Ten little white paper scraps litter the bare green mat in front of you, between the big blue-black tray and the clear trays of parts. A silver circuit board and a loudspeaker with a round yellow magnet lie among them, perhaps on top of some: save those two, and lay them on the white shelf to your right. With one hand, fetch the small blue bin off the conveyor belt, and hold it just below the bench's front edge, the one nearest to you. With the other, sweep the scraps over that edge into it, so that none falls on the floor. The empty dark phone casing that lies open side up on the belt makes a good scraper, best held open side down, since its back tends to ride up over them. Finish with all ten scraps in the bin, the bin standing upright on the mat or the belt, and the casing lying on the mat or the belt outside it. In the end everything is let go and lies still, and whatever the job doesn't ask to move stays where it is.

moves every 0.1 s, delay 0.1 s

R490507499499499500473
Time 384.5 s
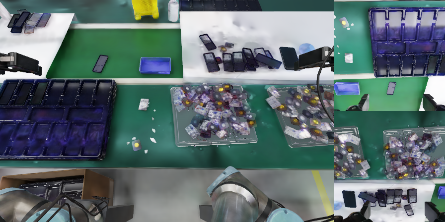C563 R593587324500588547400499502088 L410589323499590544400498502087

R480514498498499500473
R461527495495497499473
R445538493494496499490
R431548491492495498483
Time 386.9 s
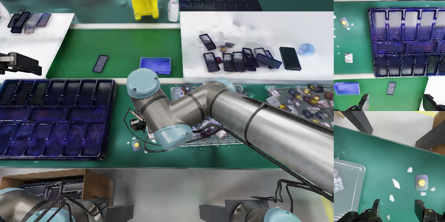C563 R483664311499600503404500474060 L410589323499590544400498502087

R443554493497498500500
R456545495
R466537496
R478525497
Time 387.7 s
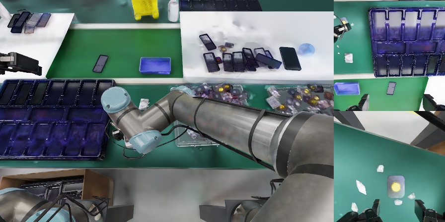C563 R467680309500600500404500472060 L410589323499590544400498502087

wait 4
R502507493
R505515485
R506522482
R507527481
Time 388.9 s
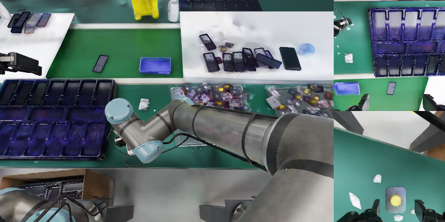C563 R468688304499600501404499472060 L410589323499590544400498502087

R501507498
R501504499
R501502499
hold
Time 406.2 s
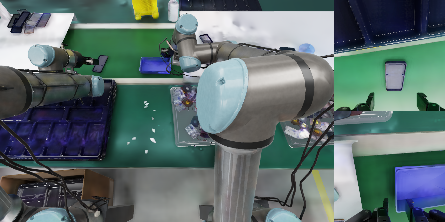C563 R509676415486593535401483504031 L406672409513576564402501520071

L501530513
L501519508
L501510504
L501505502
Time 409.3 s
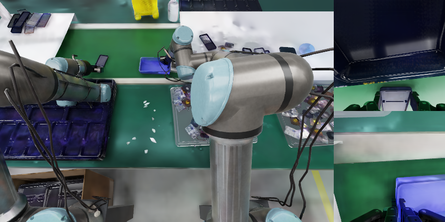C563 R506688416485592535401483501007 L406689413513576564402501520051

R501500501500500500493 L500500500500500500486
R500500501500500500493
R500500500
hold
R500486500 L500486500
R500473500 L500473500
R498458490 L502458500496494496490
R496446480 L504446501492489492490
R491453454 L508446502483477483490
R486464429 L512449504475467475490
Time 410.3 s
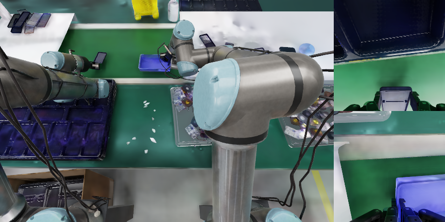C563 R506679413485593535401483501007 L406680413513578561401506514051

R483474411 L515453504469459469490
R481482399 L517456504466454466490
R480487393 L519459503464451464490
R480491390 L519462503463450463490
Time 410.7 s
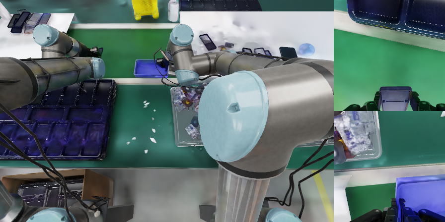C563 R501673391485593534401483502007 L410669414517588544408530476051

R479495388 L519468503462449463490
R480497388 L520474504462449462490
R480499388 L520482504461449462490
R480500388 L521486505461449462490
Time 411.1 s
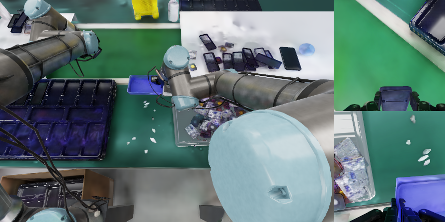C563 R496672365485593534401483501007 L415662415531592525440540431051

R480501388 L521488505461449462490
R480502388 L521489506461449462490
R480502387 L520491506463454460490
R481502387 L518493506466458458490
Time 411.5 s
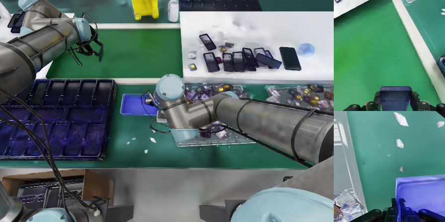C563 R491672338485593535401483501007 L420659417552584514487525404051

R481502388 L513498504475470453490
R481502388 L508502503484480449490
R481502388 L502510502494489450490
R481502388 L497517500500494452490
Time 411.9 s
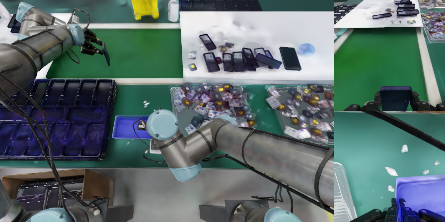C563 R486673311485593535401484501007 L424659418578561515516504401051

R481502388 L489525498503497462490
R481502388 L482532496503499472490
R483508394 L474534494502499482490
R484514400 L469535493501500490490
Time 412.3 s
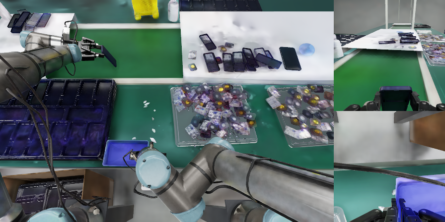C563 R481674284485593535401483501007 L421665418592535518519500402051

R488531424 L470536494501500495490
R492547446 L473540494
R495556469 L479541495
R498560484 L483537496
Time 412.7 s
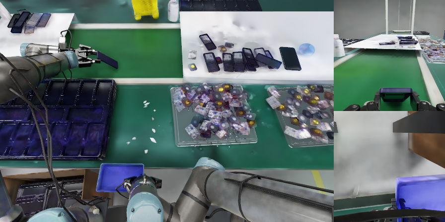C563 R477682267485593535401483501007 L414674416593531518519500402052

R500553494 L489527498
R501545499 L493518498
R501531500 L496511499
R501519500 L498506499
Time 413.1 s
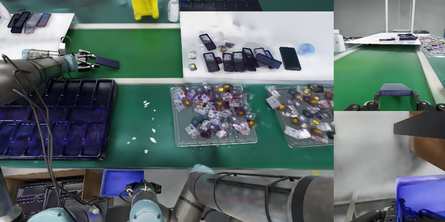C563 R477694265485593535401483501007 L411679416594530518519501402051

R501510500 L499504499
R500505500 L500503499
R500502500 L500502500
hold
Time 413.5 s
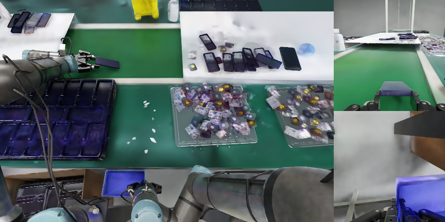C563 R477697265485592535401483501007 L411680416594530518519500402051

hold
hold
hold
R500500502 L500499500500500500520
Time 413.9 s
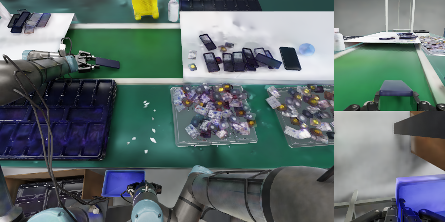C563 R477697265485592535401483501007 L411681416593531518519500402051

R500500504 L500499500500500500520
R500500505 L500499500500500500520
R500500506 L500499500500500500520
R500500505 L502498500499500506515
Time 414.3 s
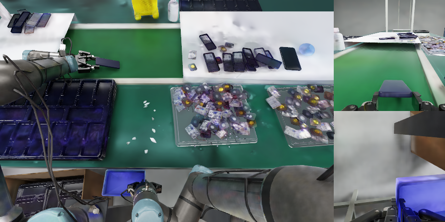C563 R477697266485592535401483501007 L411681416593531518519500402072

R500500504 L503498501498500513500
R499500503 L506496501495500525500
L508494502494500535500
L509494502492499545500
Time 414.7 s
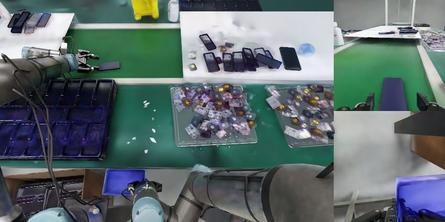C563 R478697267485592535401483501007 L412681416589544516518500402072

L509493502491499551500
L507494503490499555500
L506496503490499557500
L505497502491500556500
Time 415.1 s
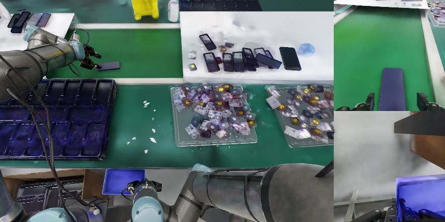C563 R477697267485592535401483501007 L414681416562578511518499402072

L504499502491500554500
L503499501492500548500
L503498502493500542500
L503497502495500534500
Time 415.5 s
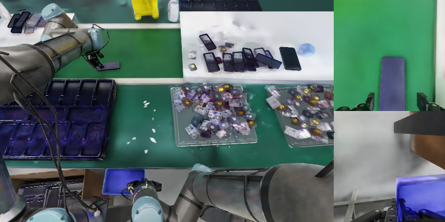C563 R477697267485592535401483501007 L416682416523597504519499402072

L503497502496500526500
L502497502498500518500
L502497501499500511500
L501497501500500506500
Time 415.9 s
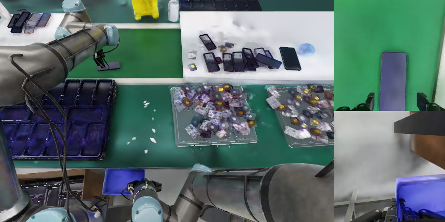C563 R477697267485592535401483501007 L416682416502600501519500402072

L501497501
L501497501
L501497501
L501497501
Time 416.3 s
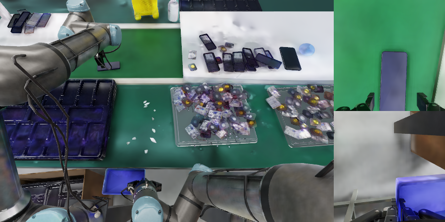C563 R477697267485592535401483501007 L416682417500600501519501402072

L500498500
hold
hold
hold
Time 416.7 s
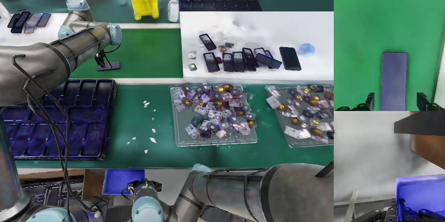C563 R477697267485592535401483501007 L416681417500600501519501402072

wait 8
L507508502500502500500
L513516504500504500500
L515523504500504500500
L515528504499504500500
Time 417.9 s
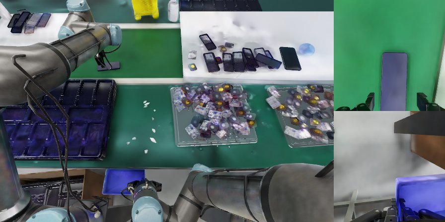C563 R477697267485592535401483501007 L417683417500600501517501401072

L511527502
L507525501
L505518500
L503512500
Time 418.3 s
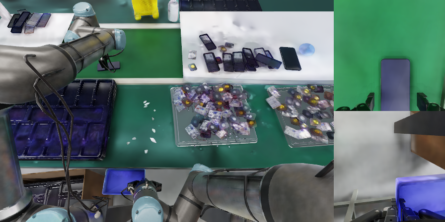C563 R477697267485592535401483501007 L420689418500600501515501401072

L502508500
L502505500
L502504500
L502503500
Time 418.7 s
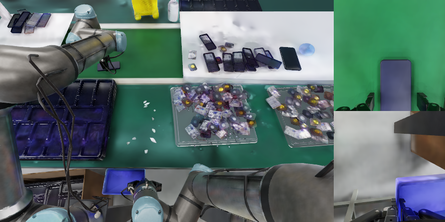C563 R477697267485592535401483501007 L420690418500600501515501401072

L502502500
hold
hold
hold
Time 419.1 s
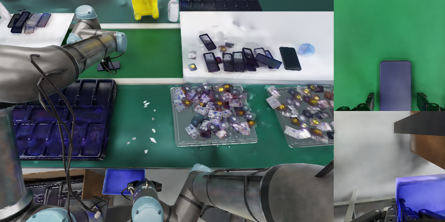C563 R477697267485592535401483501007 L420691418500600500515500401072

L500499500500500500466
L500499500500500500466
L500499500500500500466
hold
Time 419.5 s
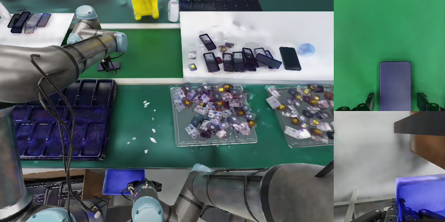C563 R477697267485592535401483501007 L420691418500600500514500401059

L499499500501500500479
L499499500501500500486
L499499500501500500486
L499499500500500500486
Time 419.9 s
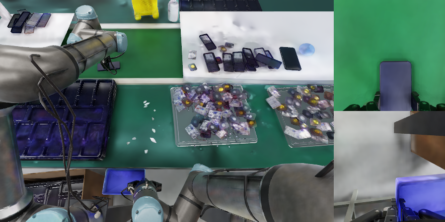C563 R477697267485592535401483501007 L420691418500600501514501401052

hold
hold
hold
L500487500
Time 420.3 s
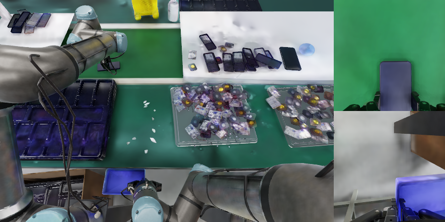C563 R477697267485592535401483501007 L420691417500600500514500401052

L500475500
L517466492
L533460483
L555463471
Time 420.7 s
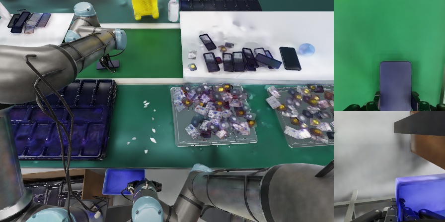C563 R477697267485592535401483501007 L422685417500600501514501401052

L572467459
L574475443500501500490
L571482430500502500490
L557491415500503500490
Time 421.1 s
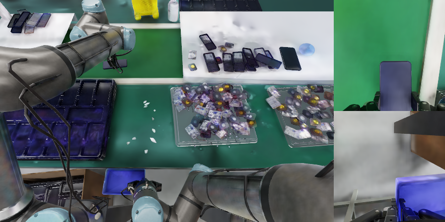C563 R477697267485592535401483501007 L438677406500600500514500401052

L543498405500505500490
L532503398500505500490
L524506394500506500490
L520508391500506500490
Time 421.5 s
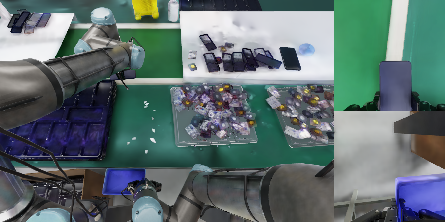C563 R477697267485592535401483501007 L448676383500600500510500401052

L518509390500506500490
L518510390500506500490
L517510390500506500490
L517510392500506500490
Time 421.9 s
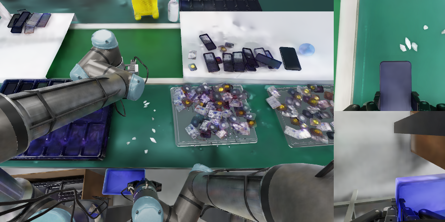C563 R477697267485592535401483501007 L453678357500600501505501400052

L516509394500506500490
L513515407500505500490
L511520420500504500490
L507527441500503500490
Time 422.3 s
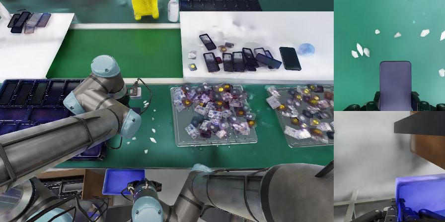C563 R477697267485592535401483501007 L456680333500600501500501400052

L504532458
L502530474
L501527485
L500520491
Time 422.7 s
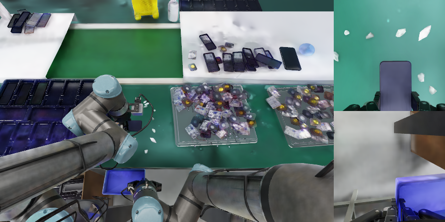C563 R477697267485592535401483501007 L457687323500600501499501400052

L500514495
L500508497
L500505498
L500503499
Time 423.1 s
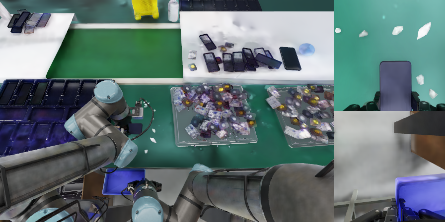C563 R477697267485592535401483501007 L457690323500600501499501400052

L500503499
L500502499
hold
hold
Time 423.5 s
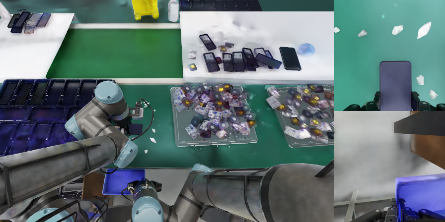C563 R477697267485592535401483501007 L457690322500600501499501400052

hold
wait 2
L500499494498500500514
L500498487495500500500
L500498481495500500500
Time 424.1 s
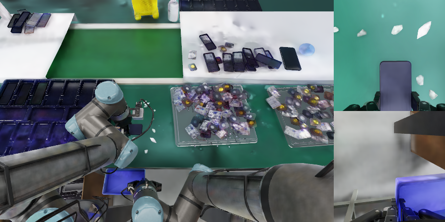C563 R477697267485592535401483501007 L457691322500600500499500400052

L500498477496500500500
L500498476498500500496
L500499475499500500488
L500499474500500500488
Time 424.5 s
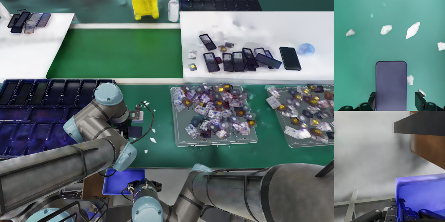C563 R477697267485592535401483501007 L457690316500600496499496400066

L500499474500500499488
L500499474
L500499474
L500499474
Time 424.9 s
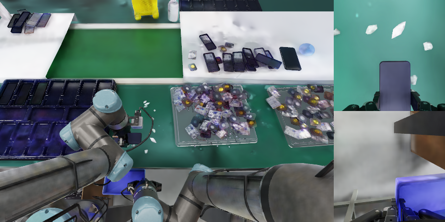C563 R477697267485592535401483501007 L457690310500600496499496400054

L500499474
L500499474
L501499474
L501500474
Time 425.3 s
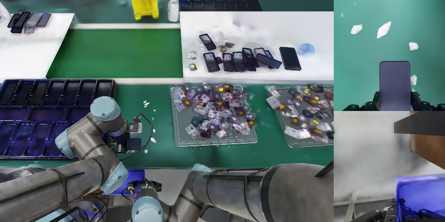C563 R477697267485592535401483501007 L457690303500600496499496400054

L500500474
L500500474
L500500474
L500499474
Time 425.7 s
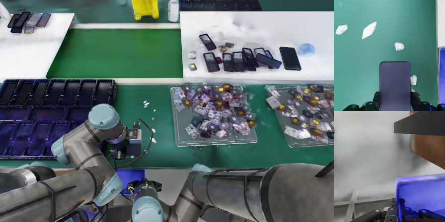C563 R477697267485592535401483501007 L457690297500600496499496400054

L500499474
L500499474
L500500474
L500500474
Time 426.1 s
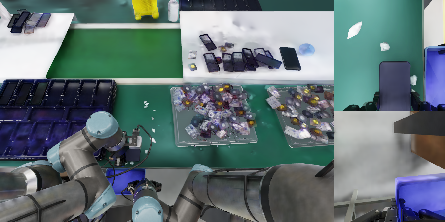C563 R477697267485592535401483501007 L457690291500600496499496400054

L500500474501500500500
L500501475503500500500
L500502476505500500500
L500502483505500500500
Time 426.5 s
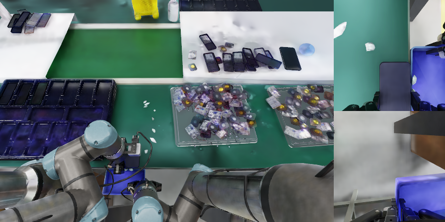C563 R477697267485592535401483501007 L457690285500600498499498400054

L500502489504500500500
L500501494
L500501497
hold
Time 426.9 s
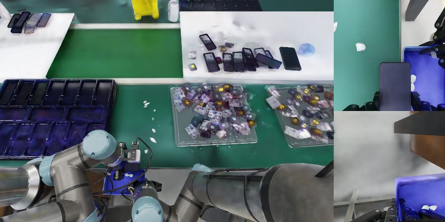C563 R477697267485592535401483501007 L457691282500600501499501400054

hold
hold
hold
hold
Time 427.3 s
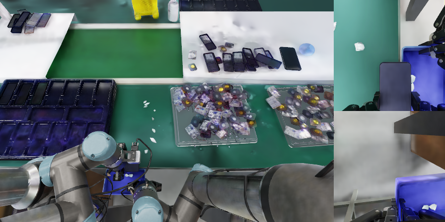C563 R477697267485592535401483501007 L457691282500600501499501400054

hold
R504500499 L500500501499500500484
R507500498 L500500500499500500484
R514500498 L501489506499500500484
R520499499 L503479511
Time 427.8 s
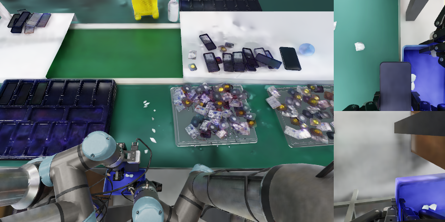C563 R478697267485592535401483501007 L457691282500600501499501400052

R526499499 L509477533500500500486
R529499500 L514478553500500500486
R531500500 L520483574500500500486
R532500500 L523487590
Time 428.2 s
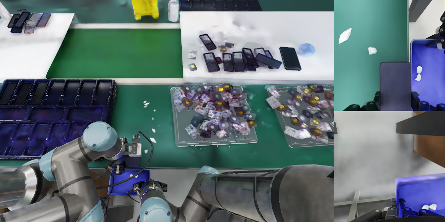C563 R485697267485592535401483501007 L460685290500600501499501400052

R532500500 L525490600
R532500500 L526492605
R531500500 L526495607
R530500500 L526497608
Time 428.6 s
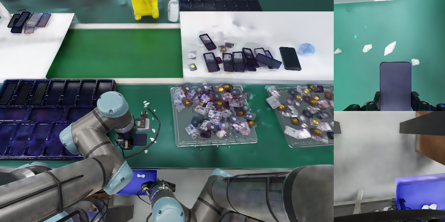C563 R492697267485592535401483501007 L466682314500600500499501400052

R525499500 L526500608
R521499501 L527502608
R514499501 L527503607
R509500501 L527503606
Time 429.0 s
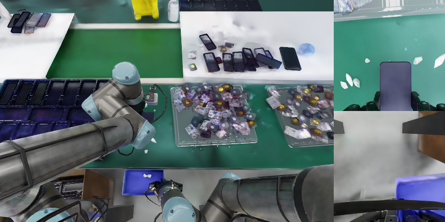C563 R498697267485592535401483501007 L473682340500600501499501400052

R505500501 L524505596
R502500500 L522507587
L517514567
L512520550
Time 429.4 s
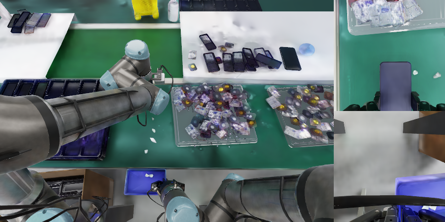C563 R499697267485592535401483501007 L479683363500600501499501400052

L508523532
L505523519
L503517510
L502511505
